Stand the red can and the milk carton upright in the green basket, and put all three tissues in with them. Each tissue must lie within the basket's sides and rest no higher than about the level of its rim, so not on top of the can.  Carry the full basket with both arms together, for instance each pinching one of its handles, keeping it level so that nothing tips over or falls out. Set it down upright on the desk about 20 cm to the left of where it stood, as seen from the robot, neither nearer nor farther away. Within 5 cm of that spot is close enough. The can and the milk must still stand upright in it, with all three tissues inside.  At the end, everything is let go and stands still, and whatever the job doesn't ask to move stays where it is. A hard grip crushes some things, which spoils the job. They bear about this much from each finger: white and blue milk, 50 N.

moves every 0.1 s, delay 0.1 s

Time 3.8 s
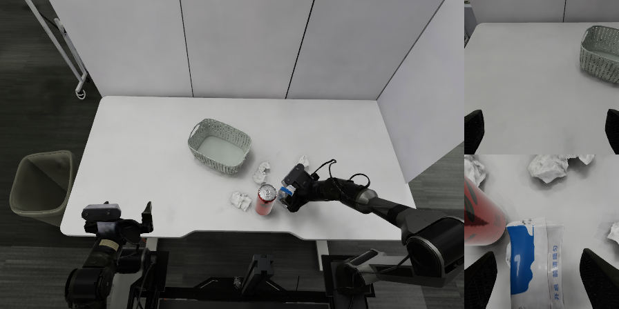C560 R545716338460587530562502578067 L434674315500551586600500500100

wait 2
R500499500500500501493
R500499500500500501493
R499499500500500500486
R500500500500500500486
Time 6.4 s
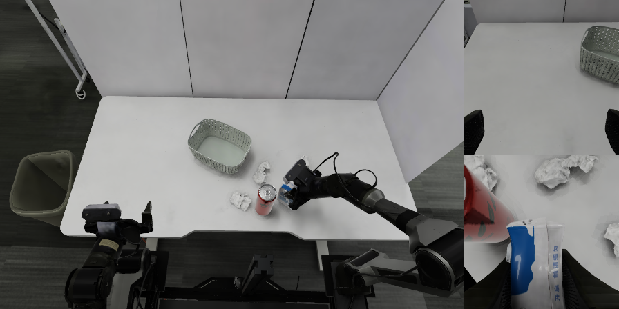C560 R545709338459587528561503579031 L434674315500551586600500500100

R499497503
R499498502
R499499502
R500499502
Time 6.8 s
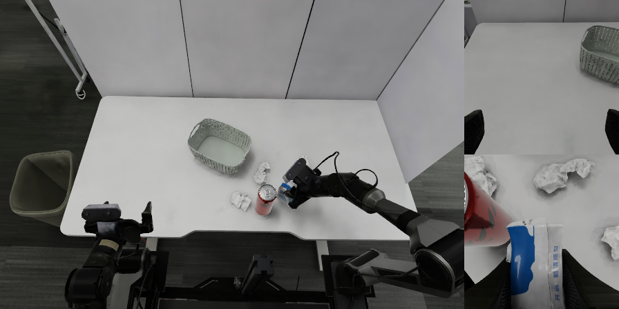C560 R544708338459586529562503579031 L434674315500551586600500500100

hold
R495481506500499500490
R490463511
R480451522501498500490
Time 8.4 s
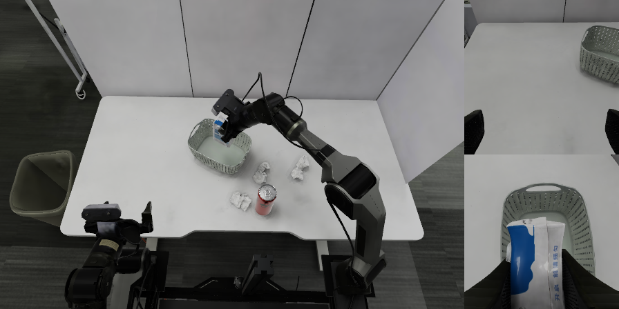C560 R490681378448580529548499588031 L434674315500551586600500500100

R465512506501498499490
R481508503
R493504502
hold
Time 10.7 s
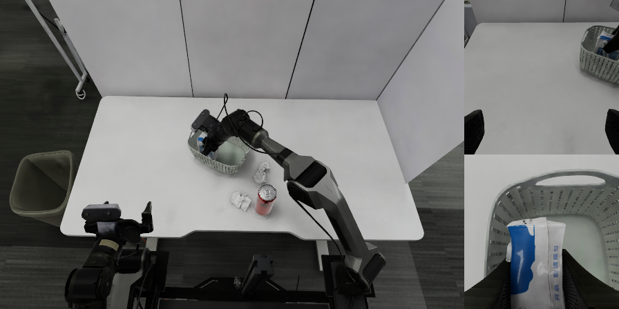C560 R477711382455587522547502588031 L434674315500551586600500500100

R499513500
R499508499
R499505499
R498504499
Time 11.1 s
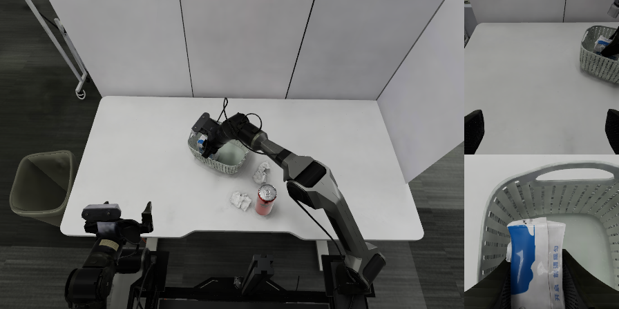C560 R477714382455586522547502588031 L434674315500551586600500500100

R499504499
R499504498
R499504498
R500503499
hold
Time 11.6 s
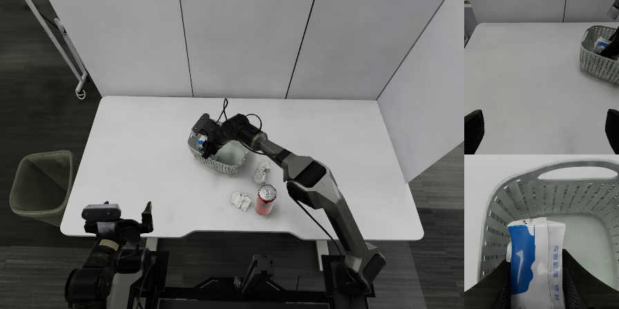C560 R477715382454586521546502589031 L434674315500551586600500500100

hold
hold
R500500500500500499514
R500500500500500499514
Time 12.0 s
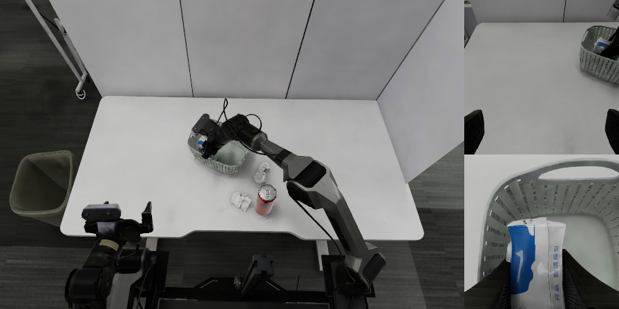C560 R477715382454586521546502589033 L434674315500551586600500500100

R500500500500500500509
R502504499
R502505498
R502504498
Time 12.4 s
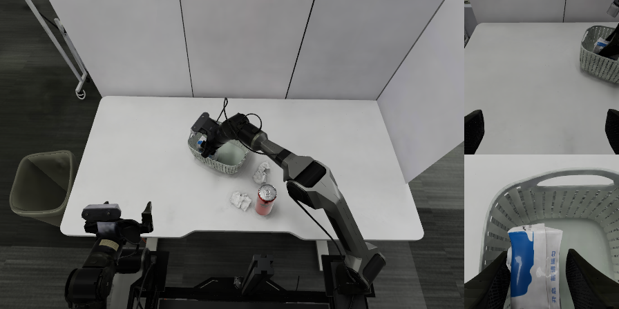C560 R476714382453585523546502589043 L434674315500551586600500500100

R514487492
R526470486498498499500
R543455478499495501500
R555448473499493504500
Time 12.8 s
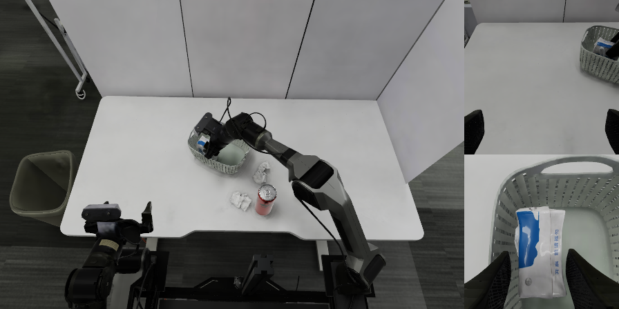C560 R481709379454586521545503589043 L434674315500551586600500500100

R563455465499493506500
R564462461500493508500
R563473454501494509500
R562479450503494509500
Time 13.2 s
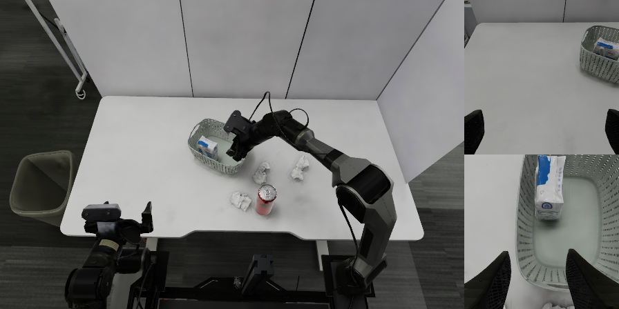C560 R502693366447583515538507592043 L434674315500551586600500500100

R560489445504496509500
R558495442505498509500
R553505442506500508500
R549512443507501508500
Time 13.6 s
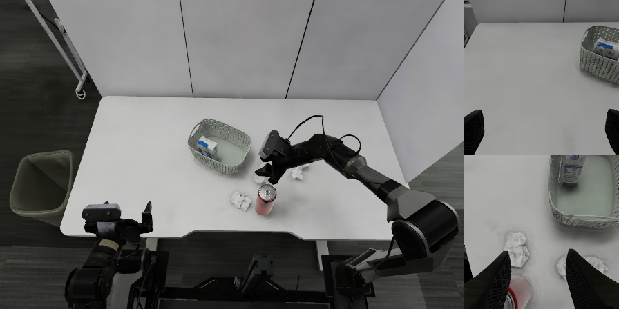C560 R522689346438577516533507594043 L434674315500551586600500500100

R539516452506501506500
R531516461505502505500
R517510478503501503500
R507505491
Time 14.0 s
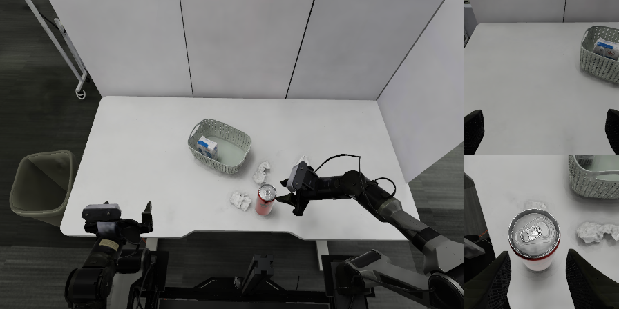C560 R535693329434571522534502594043 L434674315500551586600500500100

R502501499
hold
hold
hold
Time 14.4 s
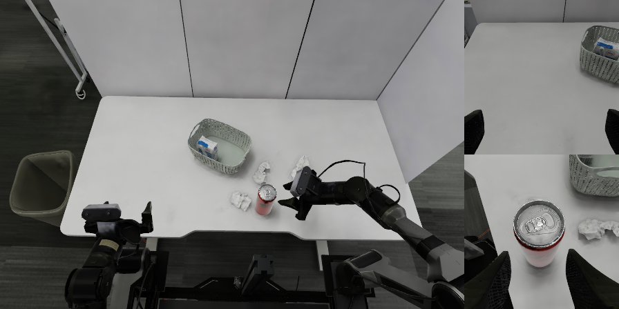C560 R536693328433570523534501594043 L434674315500551586600500500100

hold
R494507502500500500540
R488512505500500500540
R480521508500500500534
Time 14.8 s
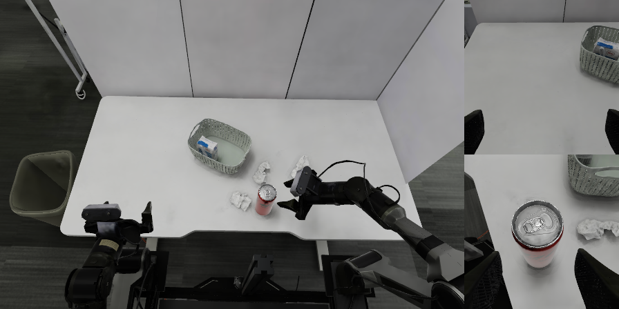C560 R535694328433570524535501594068 L434674315500551586600500500100

R475527509499500500515
R476526508499500500505
R479523507
R484519505
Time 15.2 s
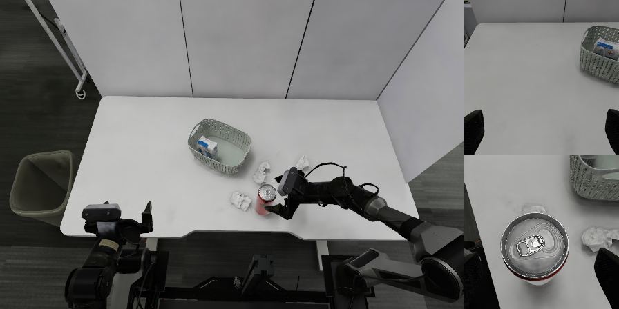C560 R529701332433570525536501593092 L434674315500551586600500500100

R488516503
R493511500
R496507498
R497504497
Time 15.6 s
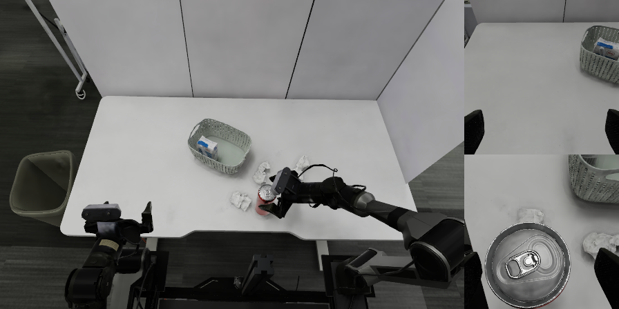C560 R526705334433569526536501593092 L434674315500551586600500500100

R497504497
R498504497
R498504497
R498502498
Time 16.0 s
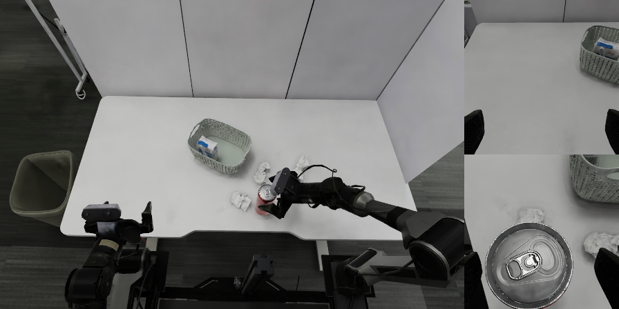C560 R525706333433570525536501593092 L434674315500551586600500500100

R499501498
hold
hold
hold
R499500500500500499460
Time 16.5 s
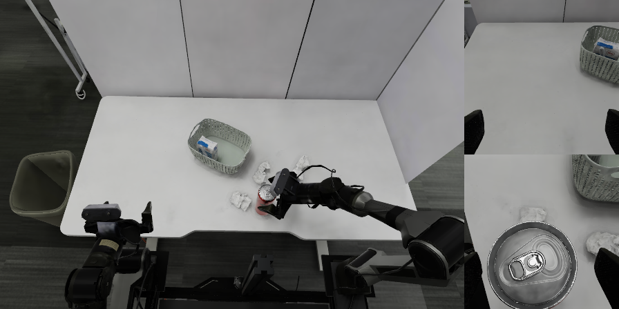C560 R525706333433570524536501593092 L434674315500551586600500500100

R499500500500500499460
R500500500500500500460
R500499502501500500460
R500499502501500500460
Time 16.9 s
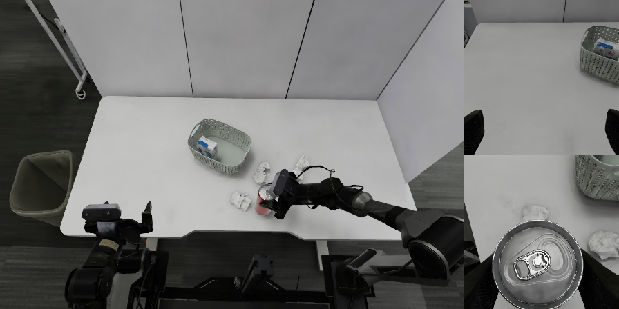C560 R525706332433571523535502594056 L434674315500551586600500500100

R500499501501500500460
R500499502501501500460
R499489502501500501490
R498479502
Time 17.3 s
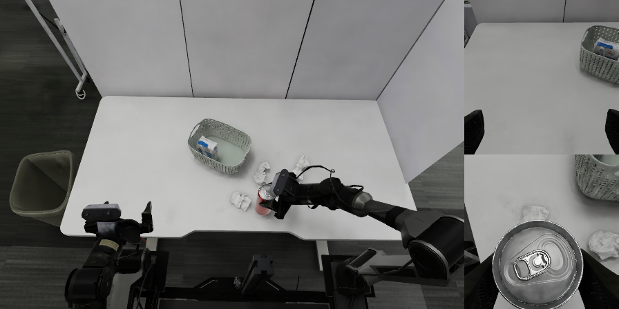C560 R525706332433571524535502594057 L434674315500551586600500500100

R496462502
R494446502
R495456500500500503490
R498473499
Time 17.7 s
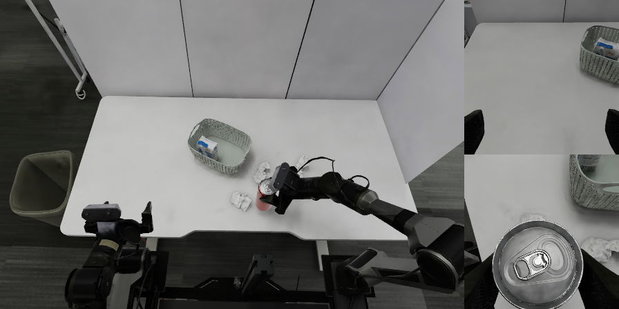C560 R524698334434571524535501594057 L434674315500551586600500500100

R499487498
R499489500
R498488502502500503490
R498488502503500503490
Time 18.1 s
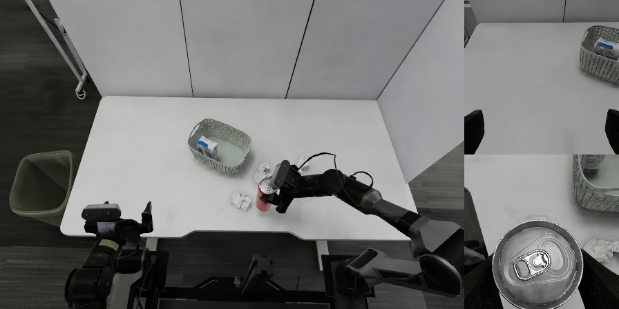C560 R524695332434572521534503594057 L434674315500551586600500500100

R498490502502500502490
R498493501
R499496501
hold
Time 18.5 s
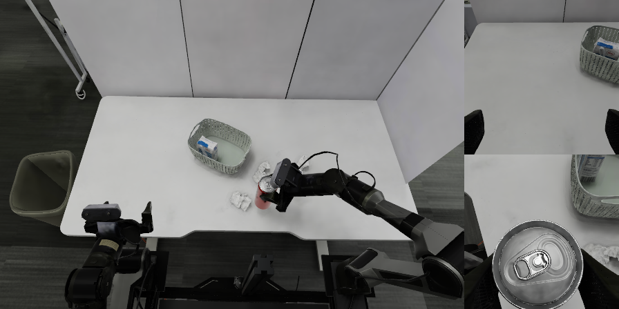C560 R524693333433570523534502594057 L434674315500551586600500500100

hold
hold
R494485510499502499490
R487470519498503498490
R476462538497508497490
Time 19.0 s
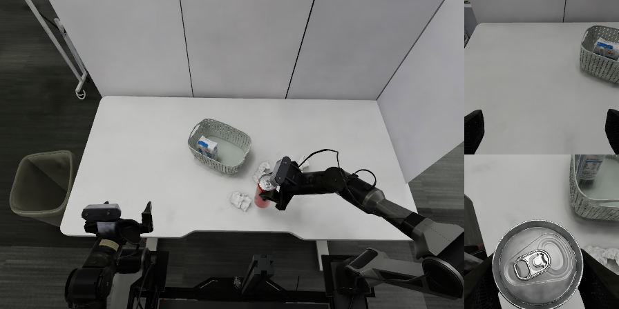C560 R523690334433570523535502594057 L434674315500551586600500500100

R468465551496511495490
R461475561496515494490
R458482566497518494490
R456487568499521496490
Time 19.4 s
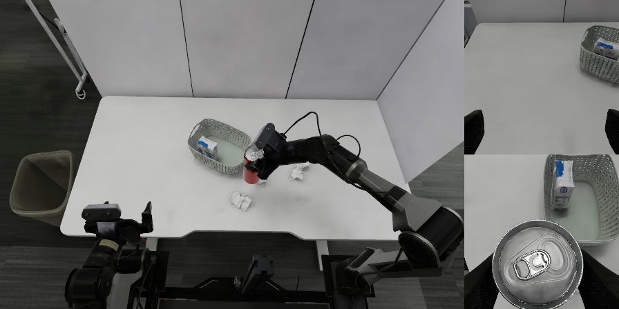C560 R511677352439574528545504589057 L434674315500551586600500500100

R455489570501524498490
R453490571504527501490
R453490571506530504490
R457493564508531508490
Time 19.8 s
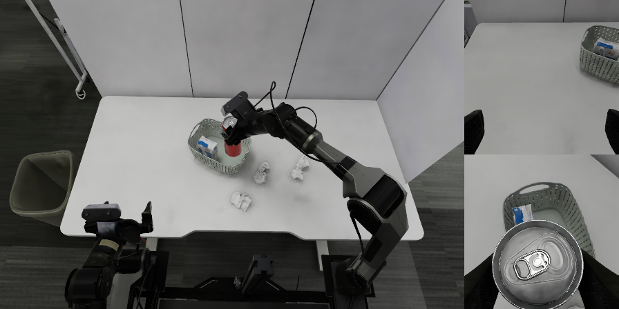C560 R496673375451575543568502573057 L434674315500551586600500500100

R462496558510530510490
R472503543509524510490
R479508532509518509490
R489504518507510506490
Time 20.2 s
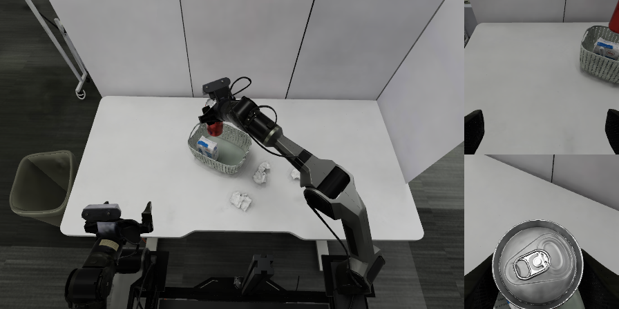C560 R484676392462568563588504548057 L434674315500551586600500500100

R493497511506504504490
R495490506506500502490
R495487505506498502490
R495488504506498501490
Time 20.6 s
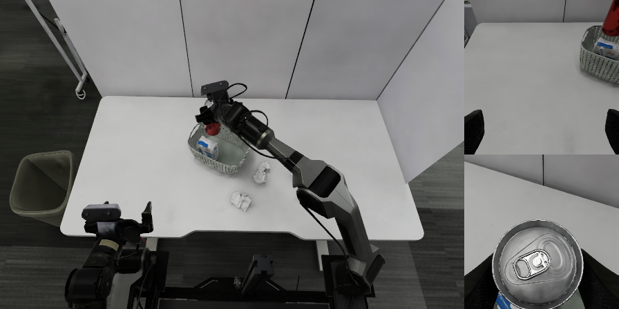C560 R483679395466567566591506541057 L434674315500551586600500500100

R495489504506498501490
R496491503505498501490
R497494502503499501490
R499497501
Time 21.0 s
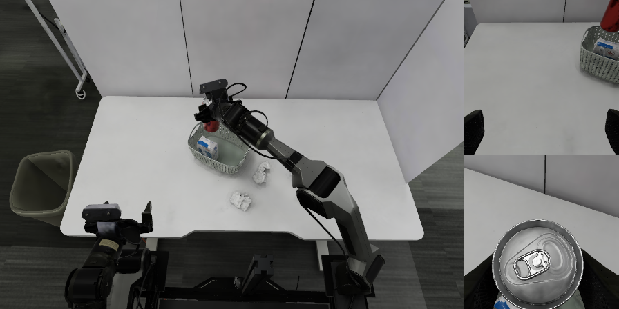C560 R482677396464564568590505543057 L434674315500551586600500500100

hold
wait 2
R498514502498500498490
R495530504496500496490
R494546506494500494490
